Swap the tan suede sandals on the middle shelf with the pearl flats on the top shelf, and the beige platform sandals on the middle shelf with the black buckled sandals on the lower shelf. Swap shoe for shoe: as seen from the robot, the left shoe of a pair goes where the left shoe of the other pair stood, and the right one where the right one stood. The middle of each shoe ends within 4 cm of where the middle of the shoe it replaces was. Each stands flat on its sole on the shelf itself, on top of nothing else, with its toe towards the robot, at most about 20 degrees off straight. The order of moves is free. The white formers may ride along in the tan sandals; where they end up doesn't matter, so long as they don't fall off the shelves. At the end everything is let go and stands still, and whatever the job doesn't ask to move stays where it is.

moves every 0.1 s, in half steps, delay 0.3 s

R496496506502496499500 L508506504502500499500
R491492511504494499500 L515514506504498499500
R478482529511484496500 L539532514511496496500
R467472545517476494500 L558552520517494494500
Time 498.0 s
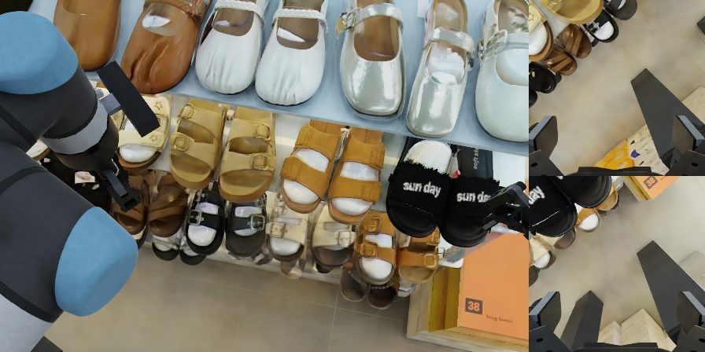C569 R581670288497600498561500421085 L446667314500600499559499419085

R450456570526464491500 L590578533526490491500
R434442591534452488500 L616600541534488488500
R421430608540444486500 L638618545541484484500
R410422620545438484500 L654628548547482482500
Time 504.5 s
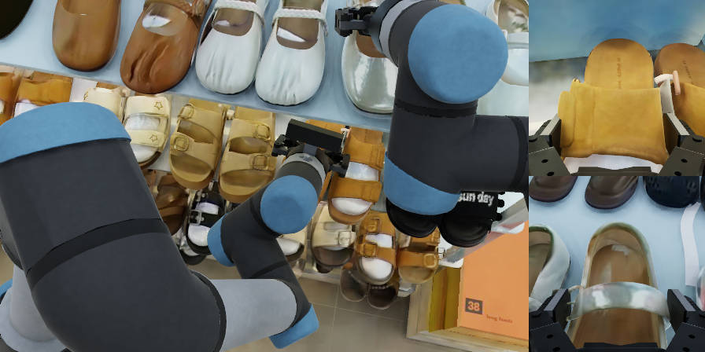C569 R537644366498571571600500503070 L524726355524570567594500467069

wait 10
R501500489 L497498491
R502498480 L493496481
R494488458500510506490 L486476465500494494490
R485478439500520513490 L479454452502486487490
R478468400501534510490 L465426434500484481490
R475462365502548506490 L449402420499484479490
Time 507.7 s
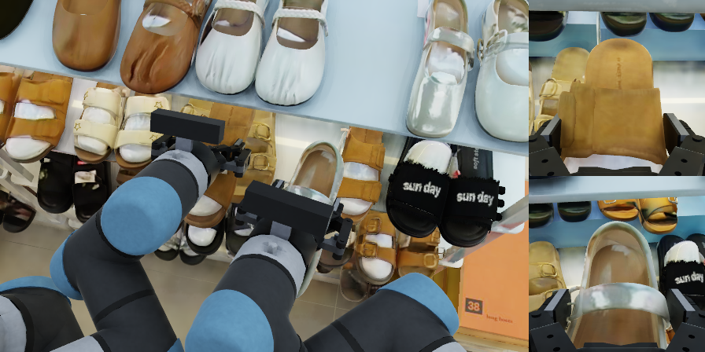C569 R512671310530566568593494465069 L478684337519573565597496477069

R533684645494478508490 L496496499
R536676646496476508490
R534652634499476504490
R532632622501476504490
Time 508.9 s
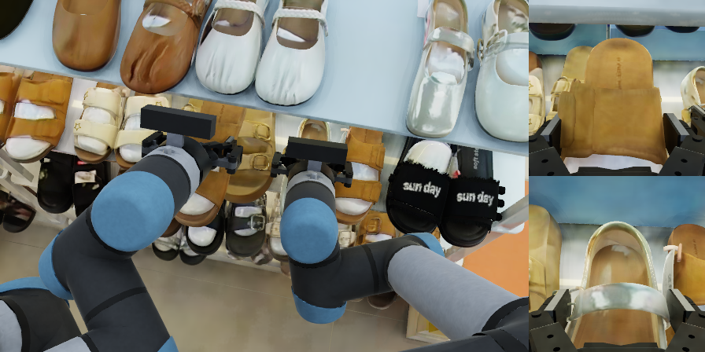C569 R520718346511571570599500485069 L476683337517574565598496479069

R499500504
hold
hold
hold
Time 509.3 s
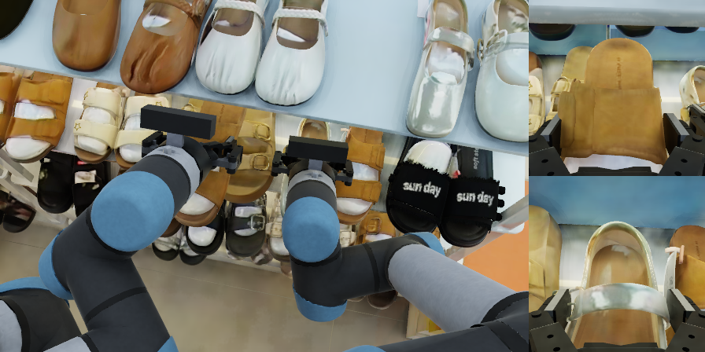C569 R520718347510570570599500486069 L476683337517574565598496479069

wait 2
R503508509
R504518518
R508532535
R510542547
R511548557
R511552564
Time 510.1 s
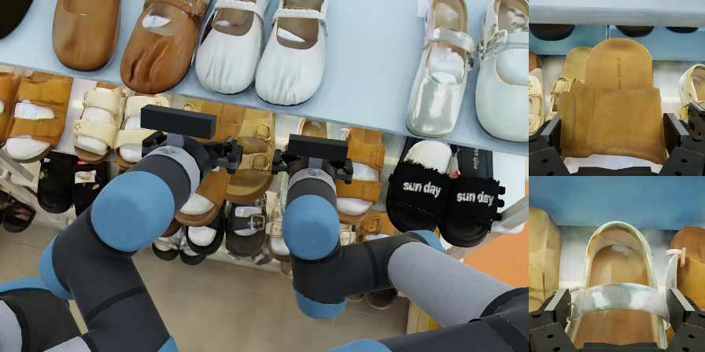C569 R520719348510570570599500486069 L476683337517574565598496479069

R510546560
R509542556
R507536546
R506530536
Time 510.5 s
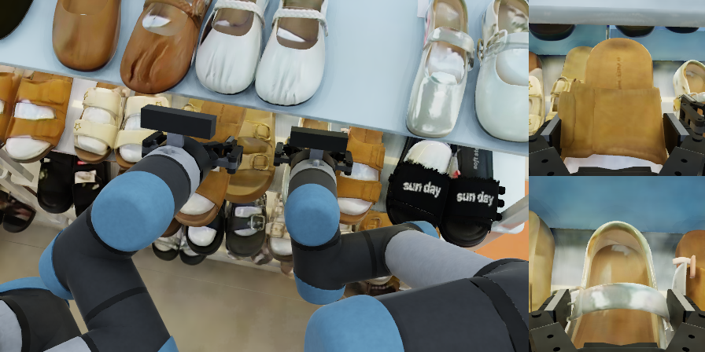C569 R522725355510570570599500486069 L476683337517574565598496479069

R504522524
R503514516
R501508508
R501504504
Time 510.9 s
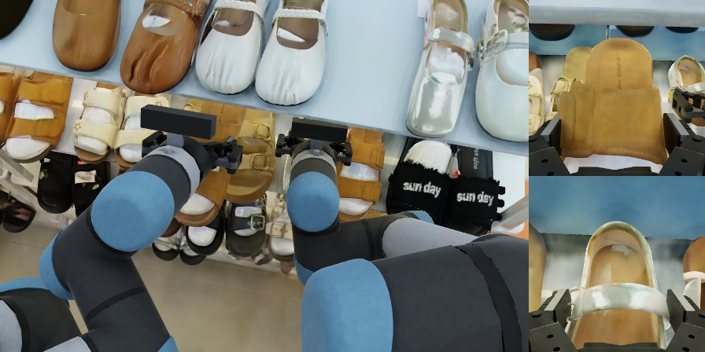C569 R523729361510570570599500485069 L476683337517574565598496479069

hold
hold
hold
R500500500498500501516
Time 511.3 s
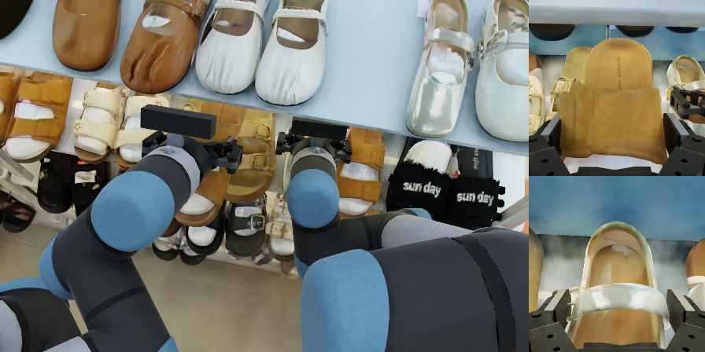C569 R523730362510570570599500486069 L476683337517574565598496479069

R500500500498500501516
R500500500498500501516
R499500498500500500516
R499490492500500500513
R498480488
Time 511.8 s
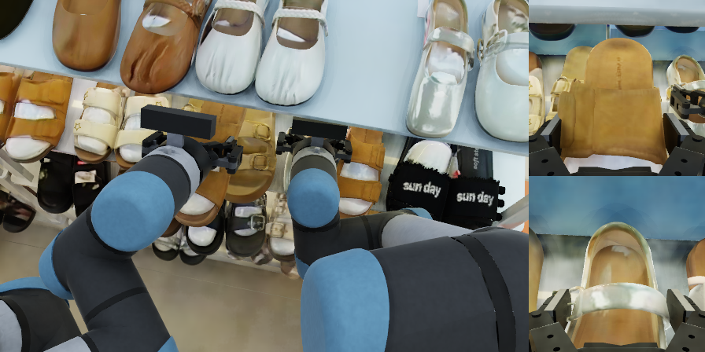C569 R523730362510571570599500486072 L476683337517574565598496479069

R495456468
R494432451
R507422434501500497500
R522418423502498495500
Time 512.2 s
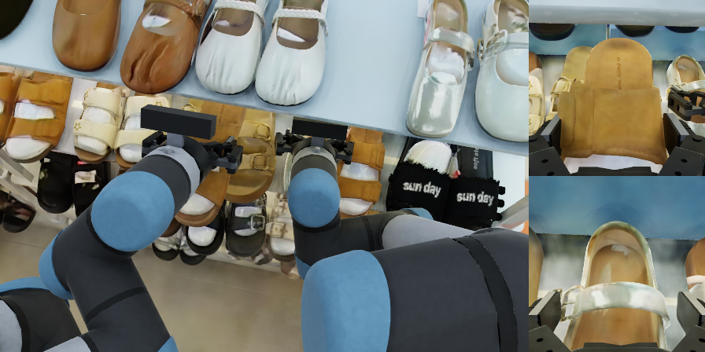C569 R523729361510571570599500486085 L476683337517574565598496479069

R558438410502502495500
R588460400501506497500
R607484400500510500500
R614502401498512501500
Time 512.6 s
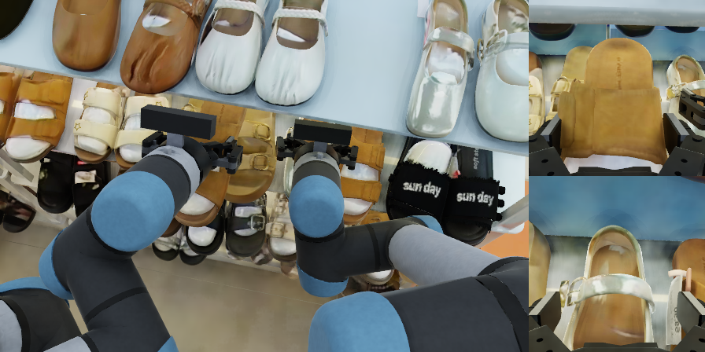C569 R524720354511570570599499486085 L476683337517574565598496479069

R595508419499512503500
R575510436499510503500
R549506458499506503500
R529502473
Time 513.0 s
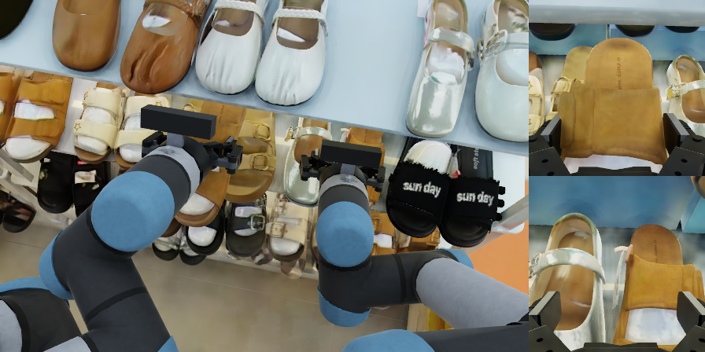C569 R537719342514571569598499482085 L476683337517574565598496479069

R516500484
R507498491
R502496495
R501496497
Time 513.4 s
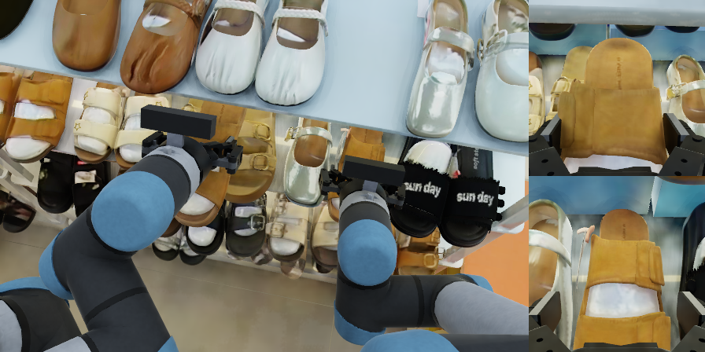C569 R543720337515571569598500479085 L476683337517574565598496479069

R499496498
hold
hold
hold
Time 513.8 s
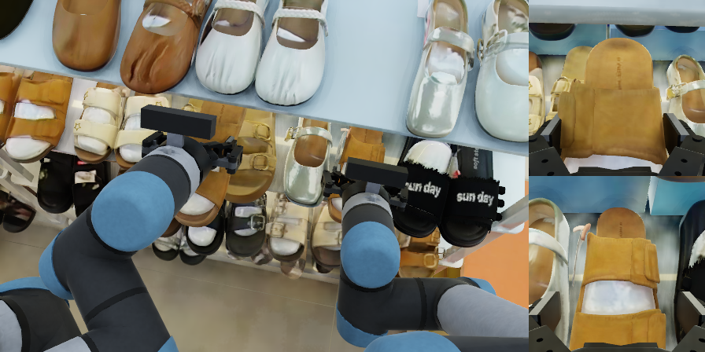C569 R543720337515571569598500479085 L476683337517574565598496479069

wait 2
R502506512
R505512521
R511528543
R514542559
R517552566
R517558566
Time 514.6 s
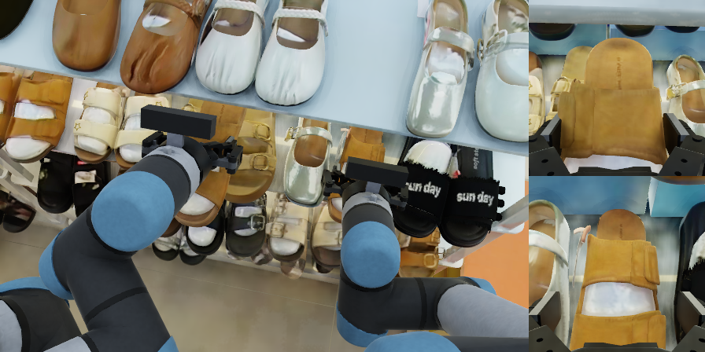C569 R543720338515571569598500479085 L476683337517574565598496479069

R514554559
R511550551
R510544541
R508538535
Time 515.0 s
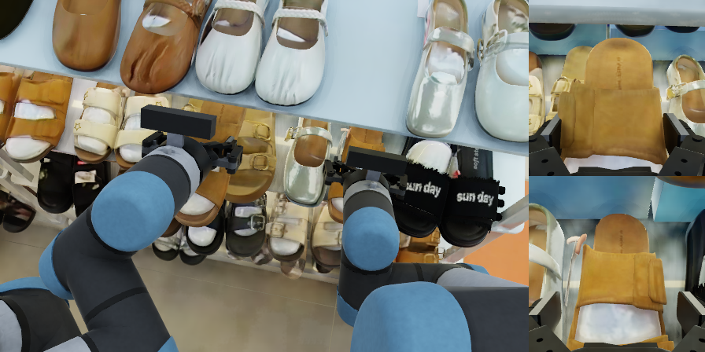C569 R545726346515571569598500479085 L476683337517574565598496479069

R507528525
R506520517
R503512509500500500460
R502508506500500500460
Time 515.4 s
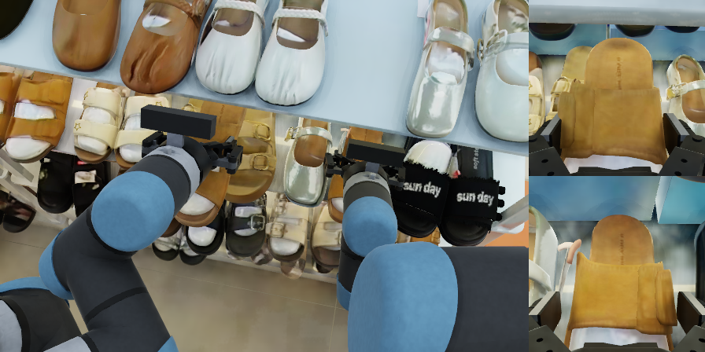C569 R546730350515571569598500479085 L476683337517574565598496479069

R501506504500500500460
R503504501
R503504501500500500460
R502504499499502498460
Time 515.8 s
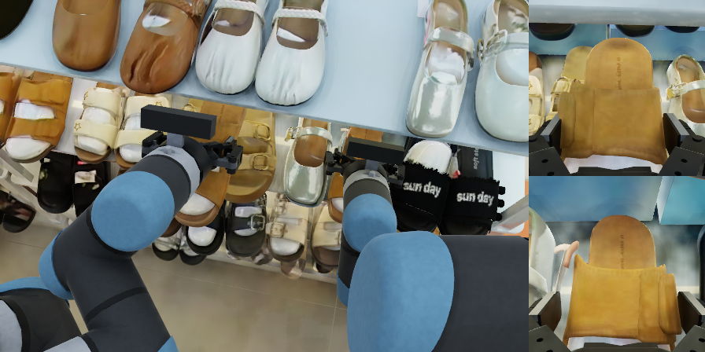C569 R546731351515571569598500479071 L476683337517574565598496479069

R501500497499502498460
R501494496497502499460
R500488494
R500480494
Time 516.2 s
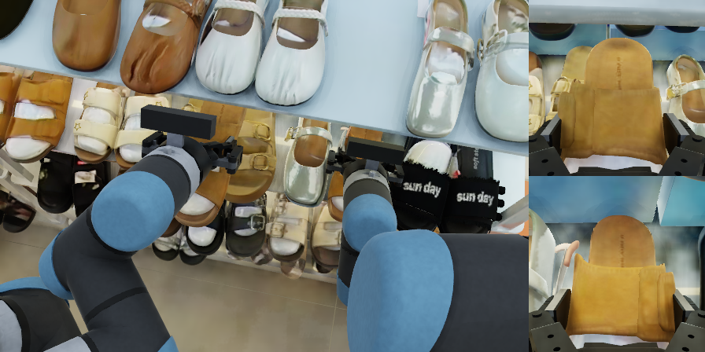C569 R546731351515570569598500479069 L476683337517574565598496479069

R499476490
R498474488
R499478490
R499484492
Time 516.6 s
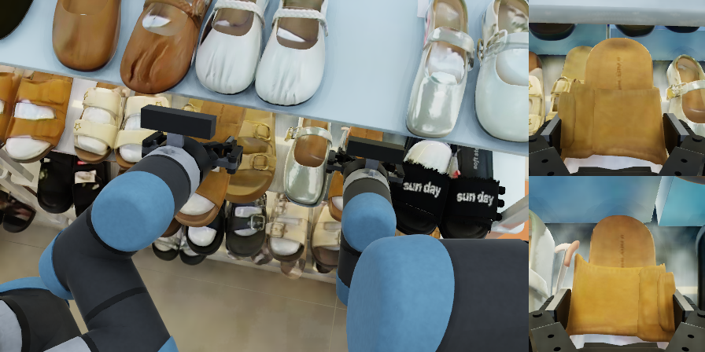C569 R546730351515571569598499479068 L476683337517574565598496479069

R498490494
R499492496
R499494496
R499496498
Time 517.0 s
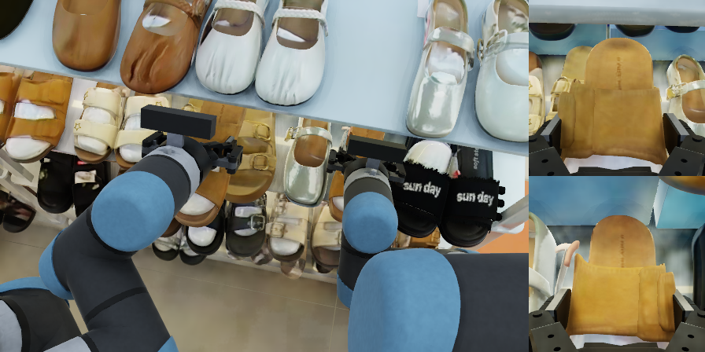C569 R546728350515571568598499479068 L476683337517574565598496479069

hold
hold
hold
hold
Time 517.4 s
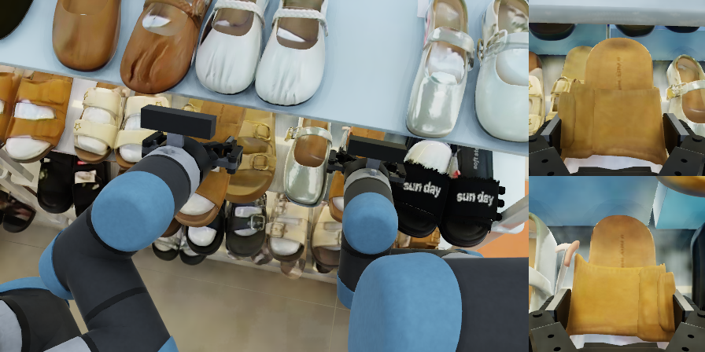C569 R546727350516571568598499479068 L476683337517574565598496479069

hold
R497498491 L506494492500506500490
R495496480 L512488485500512500490
R500482458501500497490 L529470460499526503490
R504468439502502493490 L542454439497540503490
R500448413501504496490 L562426404495558504490
R493430394501504497490 L578404378493574505490
R485416383501508504490 L590380355493584505490
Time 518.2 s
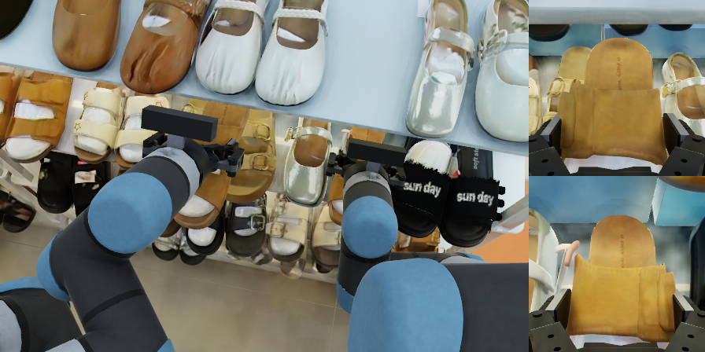C569 R546726347516571568598499478068 L478681335521574563596497472069

R479408378500508506490 L596362342492590503490
R488404392503516508490 L598350360496580499490
R498400410505522509490 L597340384499566496490
R524406435506534504490 L604344432504542492490
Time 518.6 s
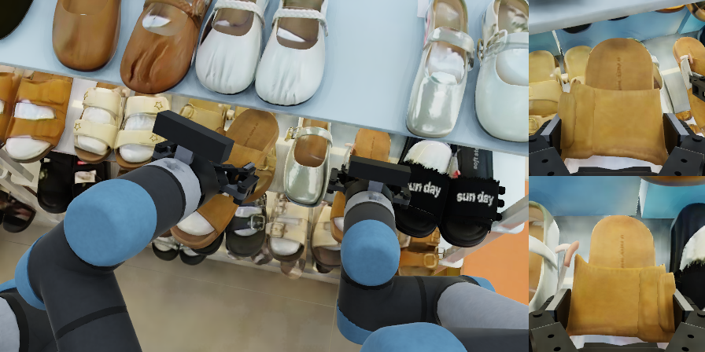C569 R545717334518571568597499476068 L488669320537577552583497445069

R548412456505544502490 L612348474507520491490
R564424476501548497490 L624366529510494492490
R573436490498552494490 L634384570511474494490
R558454497498540494490 L636410605509456497490
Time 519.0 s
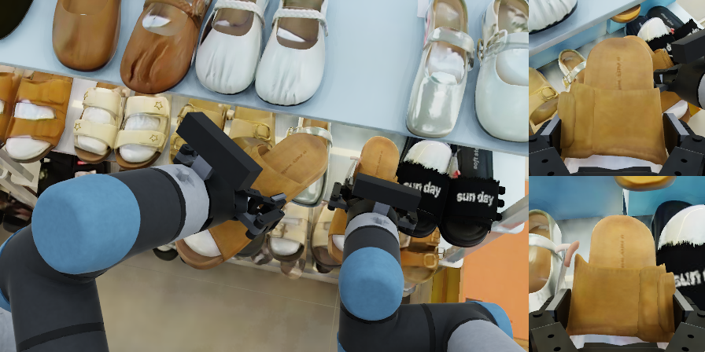C569 R546706324523570567594502466068 L500651308550576541567496426069

R540468501498528494490 L634432630508446497490
R524480502499516496490 L627456653508434497490
R511488502501508497490 L621474672508426497490
R505492502 L603490670508428497490
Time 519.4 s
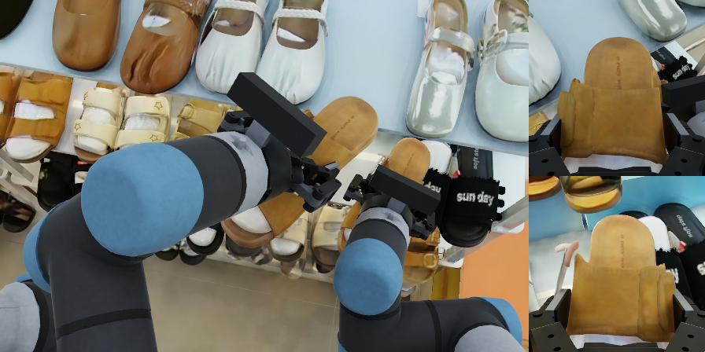C569 R553699322537570561586500449068 L515638317546573550575498434069

R503494503 L585500661508432499490
R501496504 L561506629506446500490
R501498504 L543508599504460501490
L525506566504474501490
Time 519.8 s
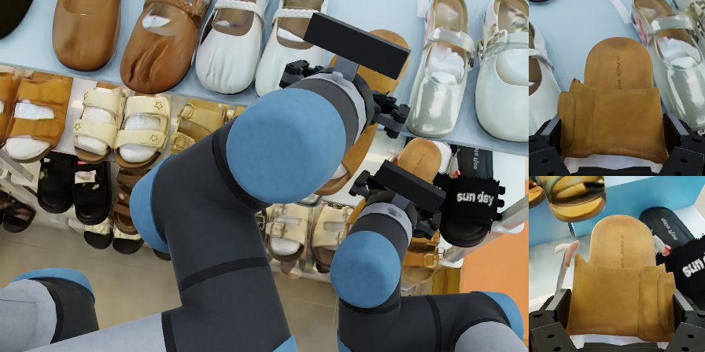C569 R555698322540570560584499446068 L529635336530572563591499458069

L514504540503484501490
L505500521502492499490
L502500512
L500498506
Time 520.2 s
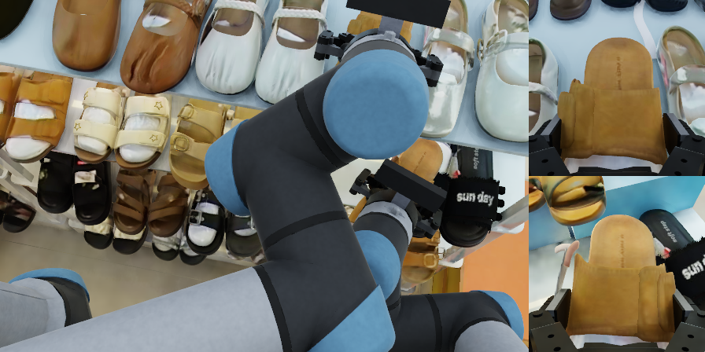C569 R555697323540569560584499445068 L534636347519570568596500473069

L501498504
hold
hold
hold
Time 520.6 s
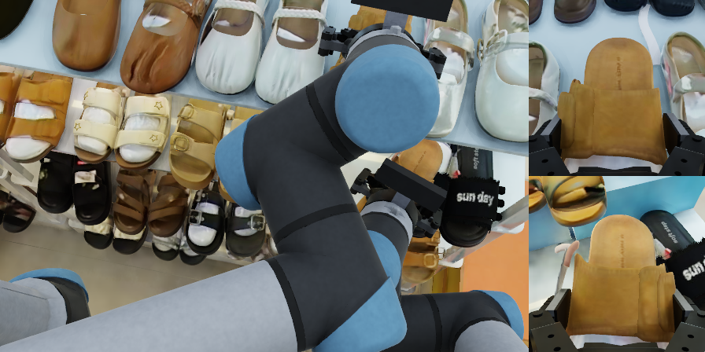C569 R555697323540569560584499446068 L534636349518570569597500475069

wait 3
L501506508
L503512516
L507522532498500501490
L511532543
L512540553496500501490
L514544559
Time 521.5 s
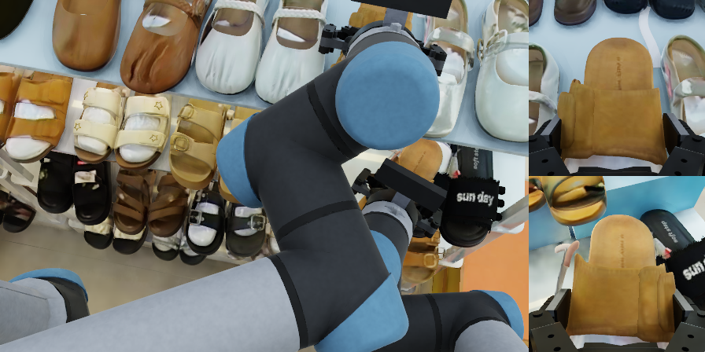C569 R555698323540569560584499446068 L535637350518570569597499475069

L514544559
L516544558
L513538550
L512534547
